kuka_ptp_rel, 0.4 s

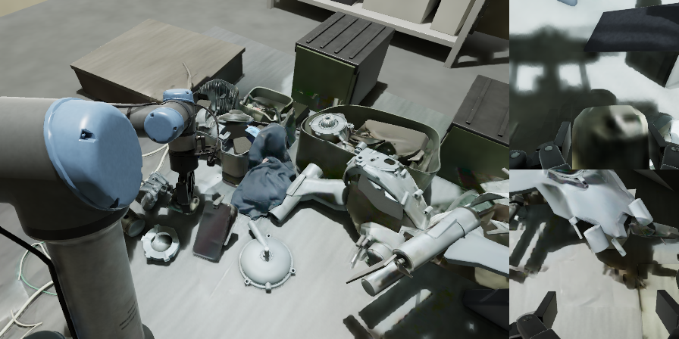R joints -71 -55 -112 -76 83 14, 379 -386 412, 47 2 -88, 4 -100 0, 88. L joints -56 -112 -104 -81 87 85, 447 467 48, -35 -29 -89, -69 -56 46, 66. Camera 136 0 822, 52 39 -76, 60 -80 1

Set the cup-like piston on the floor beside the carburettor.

L: PTP_REL {A1 0.03, A2 -1.00, A3 -0.58, A4 1.58, A5 0.02, A6 0.02}
L: GRIP(25.2)
